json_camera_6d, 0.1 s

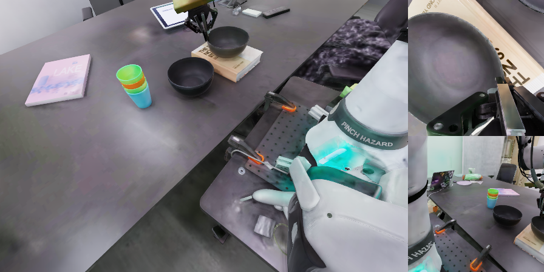R 10 -397 687, 30 50 81, -95 16 25, 5. Camera 472, -5 -54 -84
{"arm": {"position": [0.010, -0.397, 0.687], "rotation": [0.009, 0.852, -0.524, -0.955, 0.163, 0.249], "gripper": 0.005}}

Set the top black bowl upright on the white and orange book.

{"arm": {"position": [0.014, -0.394, 0.687], "rotation": [-0.009, 0.849, -0.528, -0.949, 0.160, 0.273], "gripper": 0.027}}
